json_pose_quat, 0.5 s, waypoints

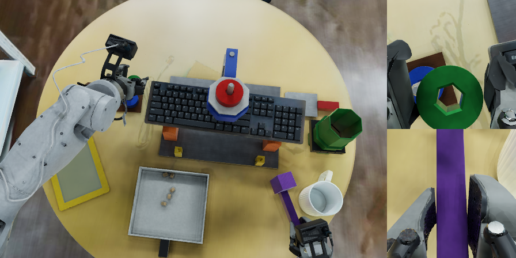R 284 -245 59, 75 34 -57, 41 -91 0, 22. L 594 243 152, 69 -13 -71, -19 -98 0, 47. Camera 221 22 918, 31 5 -95, 16 -99 0
{"right": {"position": [0.284, -0.245, 0.059], "rotation": [0.096, -0.867, -0.188, -0.452], "gripper": 0.022}, "left": {"position": [0.594, 0.243, 0.152], "rotation": [0.035, 0.921, -0.090, 0.378], "gripper": 0.047}}

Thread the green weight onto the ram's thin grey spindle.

{"right": {"gripper": 0.000}, "left": {"position": [0.584, 0.146, 0.234], "rotation": [0.056, 0.913, -0.137, 0.381], "gripper": 0.001}}
